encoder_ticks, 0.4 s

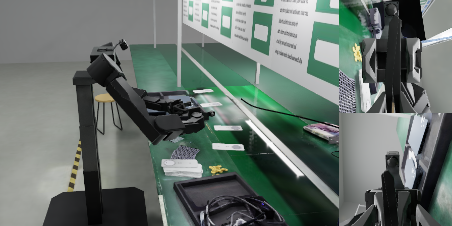R joints -42 26 63 -70 -133 18 50, 464 5 157, 1 100 -2, 16 -2 -99, 39. L joints 19 -27 -42 90 117 -11 -28, 426 20 155, 41 -91 8, -17 2 99, 12. Camera 88 -1758 806, 13 93 -34, 99 -14 0
1567,2344,2763,1250,539,2258,2613,39,2263,1738,1569,3073,3383,1922,1727,12

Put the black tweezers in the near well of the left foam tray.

1600,2358,2679,1247,570,2233,2667,41,2201,1595,1650,3144,3389,1961,1677,1
